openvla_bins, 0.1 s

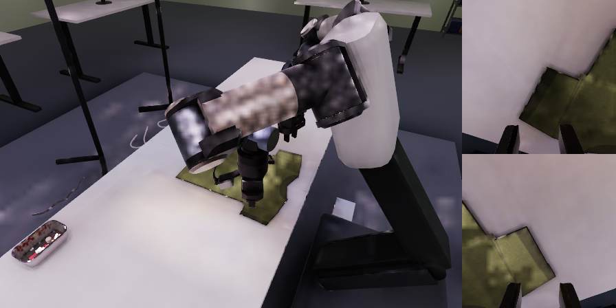R 243 -66 1193, 6 78 62, 77 -43 47, 31. L 66 146 917, 3 82 58, 5 -58 82, 31. Camera 755, 0 -79 -61

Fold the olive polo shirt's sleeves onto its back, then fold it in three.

128 129 129 127 122 125 177 128 128 129 129 135 132 179
